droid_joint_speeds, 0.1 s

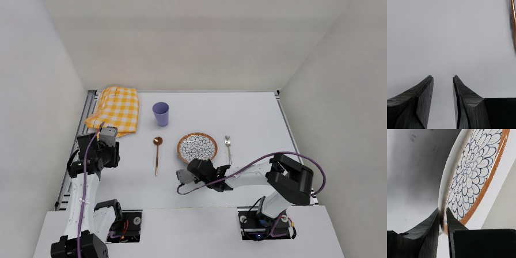R joints 64 88 37 0 30 -56, 240 -63 54, 67 26 -69, 66 21 72, 8. L joints 13 46 38 -39 16 16, 230 318 138, 69 -12 -71, -17 -99 0, 26. Camera -192 15 950, 57 -3 -82, -2 -100 2

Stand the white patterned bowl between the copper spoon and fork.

[0.00, 0.06, -0.05, 0.11, 0.00, -0.03, 1.00, 0.00, 0.00, 0.00, 0.00, 0.00, 0.00, 0.73]
